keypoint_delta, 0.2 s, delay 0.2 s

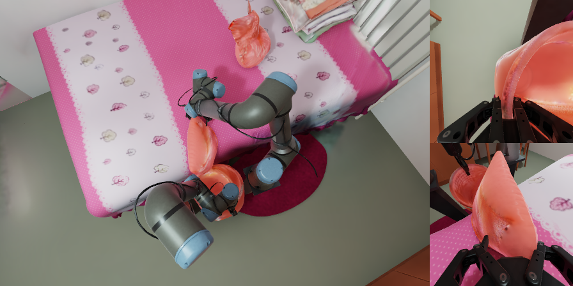R -94 1261 500, -7 80 -59, -99 1 13, 88. L 77 1347 31, 0 98 -21, -47 19 86, 19. Camera 1296, 0 96 29, 100 0 0

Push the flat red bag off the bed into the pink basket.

R503500489495500500504500499 L500500500509496483491504517
